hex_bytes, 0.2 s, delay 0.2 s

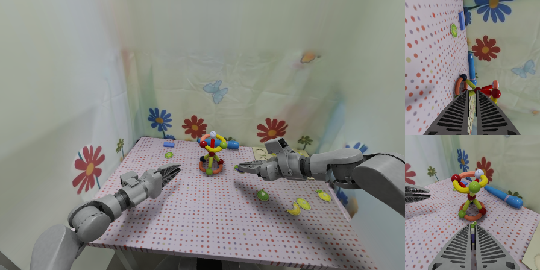R 161 469 494, -57 56 60, 75 6 66, 7. L -105 485 504, 56 22 80, 11 -98 19, 15. Base. Camera 587, 0 54 84, 100 0 0

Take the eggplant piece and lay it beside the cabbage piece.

81876980A85D7FF7D0FE473B8307E57C279A81FDD2800800800
